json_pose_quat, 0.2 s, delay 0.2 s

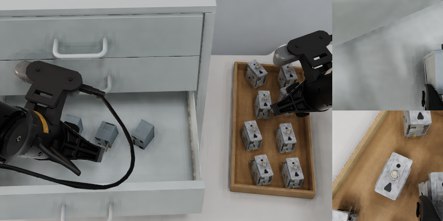R 550 -239 58, 47 23 -85, 42 -91 -1, 26. L 416 133 137, 48 -17 -86, -35 -94 0, 19. Camera -1 -3 765, 60 -1 -80, -1 -100 1
{"right": {"position": [0.550, -0.239, 0.058], "rotation": [0.065, -0.941, -0.204, -0.262], "gripper": 0.026}, "left": {"position": [0.416, 0.133, 0.137], "rotation": [0.045, 0.949, -0.171, 0.263], "gripper": 0.019}}

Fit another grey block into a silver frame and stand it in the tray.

{"right": {"position": [0.512, -0.219, 0.150], "rotation": [0.044, -0.906, -0.236, -0.348], "gripper": 0.000}, "left": {"position": [0.370, 0.133, 0.217], "rotation": [0.025, 0.933, -0.238, 0.269], "gripper": 0.000}}
